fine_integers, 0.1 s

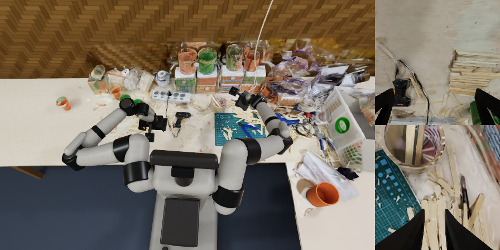R 558 -275 93, 35 32 -88, 87 -45 18, 23. L 315 178 179, 2 -1 -100, -1 100 -1, 89. Camera -199 -22 1207, 47 3 -88, 6 -100 0
55769,-27520,9347,-25016,-15929,-7298,2296,31452,17766,17870,-147,31245,-163,8920

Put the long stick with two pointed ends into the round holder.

55634,-32967,7967,-26005,-17972,-4647,2344,31349,17570,17870,-147,31245,-163,8920
